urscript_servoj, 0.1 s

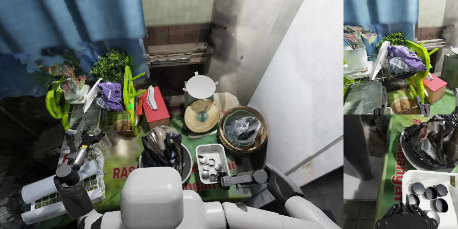R joints 85 108 -125 -114 19 -26 44, 213 -265 122, 15 70 -70, 97 2 23, 3. L joints 7 13 -31 -127 -7 47 -43, 466 328 325, 94 -24 -25, -25 -97 -1, 70. Camera -83 -36 1239, 55 -3 -83, -8 -100 -2
servoj([1.4896, 1.8877, -2.1863, -1.9969, 0.3282, -0.4490, 0.7720]) # right
rq_move(245) # right
servoj([0.1165, 0.2339, -0.5404, -2.2144, -0.1181, 0.8170, -0.7438]) # left
rq_move(0) # left

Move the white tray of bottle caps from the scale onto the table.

servoj([1.4272, 1.8914, -2.2035, -1.9809, 0.2978, -0.5015, 0.7344]) # right
rq_move(255) # right
